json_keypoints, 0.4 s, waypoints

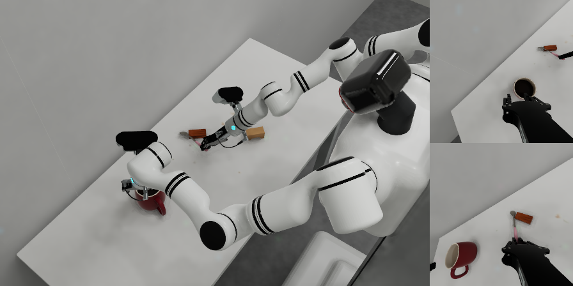R 474 -3 44, 52 28 -81, -27 -84 -46, 11. L 499 274 133, 40 -11 -91, -64 -74 -19, 43. Camera -56 662 1199, 36 -48 -80, -80 -59 0
{"right": {"points": [411.9, -36.1, 141.2, 478.0, 10.3, 51.1, 469.5, -15.9, 36.7]}, "left": {"points": [451.0, 287.1, 242.3, 478.7, 250.6, 127.0, 519.1, 297.0, 139.1]}}

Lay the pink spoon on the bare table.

{"right": {"points": [392.2, -55.6, 154.3, 457.5, -16.2, 61.1, 452.0, -33.2, 52.2]}, "left": {"points": [451.2, 286.9, 242.5, 479.2, 250.7, 127.4, 519.1, 296.4, 139.3]}}
